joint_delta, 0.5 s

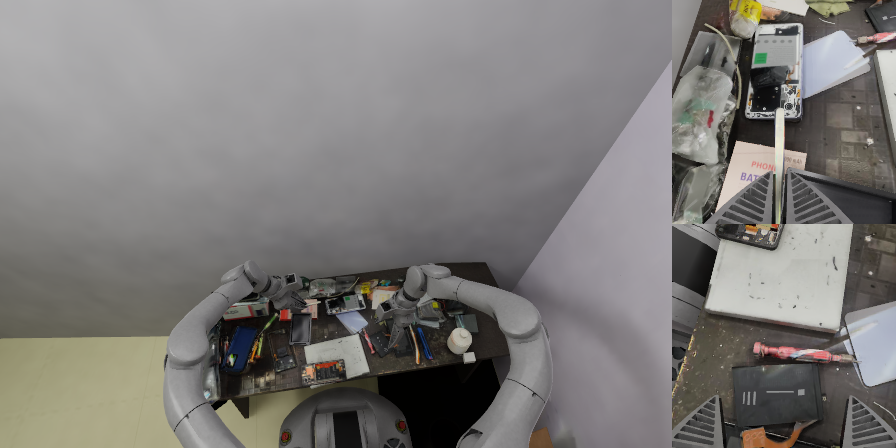R joints 40 -43 -136 -89 40 -5 55, 505 -159 70, -8 27 -96, 95 32 1, 92. L joints -26 41 119 -69 -53 13 -51, 630 136 89, 13 -48 -87, -99 -16 -6, 7. Camera -53 56 1289, 67 -5 -74, -7 -100 0

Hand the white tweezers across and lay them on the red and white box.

R500507491513473532513503 L533494488582499472484494
